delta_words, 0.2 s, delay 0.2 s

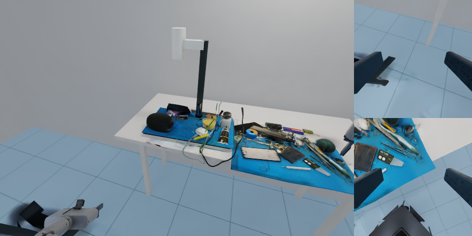R 614 401 397, 26 93 28, 73 0 -68, 94. L -412 787 464, 0 67 74, 100 -2 2, 94. Base. Head 0 32. Camera 557, 0 53 85, 100 0 0

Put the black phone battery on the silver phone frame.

R right 0 tipaway 0 L tipaway 0 B515513518
